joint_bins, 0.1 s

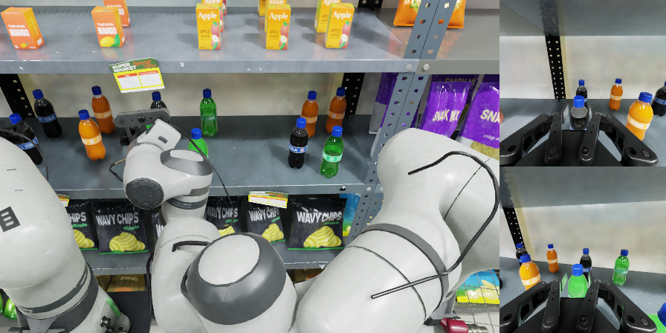R joints -53 -99 108 -118 31 184 74, 491 239 156, 97 16 -17, 16 -99 0, 50. L joints -50 -93 116 -149 20 201 89, 500 608 152, 98 -2 -18, -2 -100 0, 49. Camera -328 13 690, 76 -5 -64, -5 -100 2

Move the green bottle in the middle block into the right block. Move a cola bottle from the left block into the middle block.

125 128 128 130 128 128 128 145 125 128 127 130 127 129 128 145
